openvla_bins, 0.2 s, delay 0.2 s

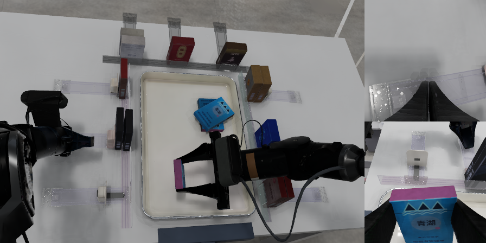R 3 103 653, -93 19 30, -7 -93 36, 51. L -240 34 734, 9 -2 100, 100 4 -9, 0. Camera 719, 21 -45 -87

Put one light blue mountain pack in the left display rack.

128 128 127 124 128 128 119 128 128 128 127 128 129 0
